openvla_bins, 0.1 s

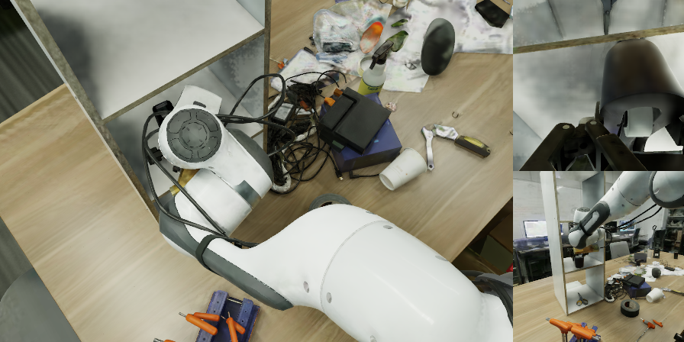R -154 -53 861, -22 -2 98, -89 42 -19, 60. Camera 1115, -1 -45 -89

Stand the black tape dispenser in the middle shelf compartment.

128 128 128 128 128 128 58
